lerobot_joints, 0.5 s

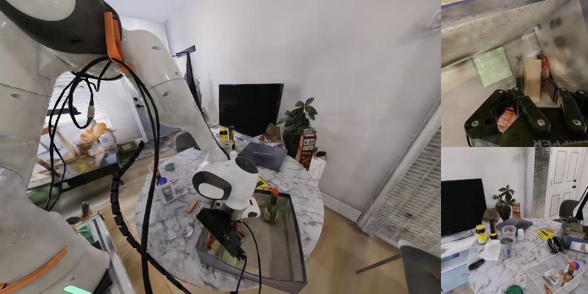R joints -3 33 -27 -135 35 145 -59, 343 -226 27, -21 19 -96, 4 98 19, 46. Camera 156 -430 567, 66 59 -47, 63 -77 -8
{"j1.pos": -2.8, "j2.pos": 32.7, "j3.pos": -26.8, "j4.pos": -134.7, "j5.pos": 34.7, "j6.pos": 144.6, "j7.pos": -58.9, "grip.pos": 52}

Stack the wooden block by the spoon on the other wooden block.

{"j1.pos": -3.0, "j2.pos": 33.6, "j3.pos": -26.5, "j4.pos": -134.2, "j5.pos": 35.6, "j6.pos": 145.2, "j7.pos": -59.5, "grip.pos": 52}
